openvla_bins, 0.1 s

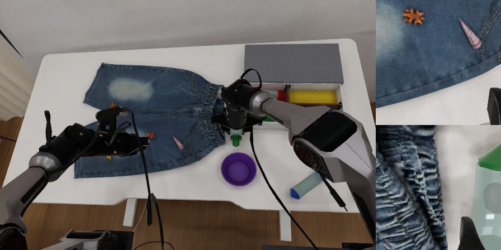R 151 16 878, 14 42 90, 99 2 -17, 35. L -126 55 760, 49 10 87, 87 -15 -47, 0. Camera 856, -14 -41 -90

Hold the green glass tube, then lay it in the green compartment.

129 128 121 125 129 137 0 128 128 128 128 128 128 0
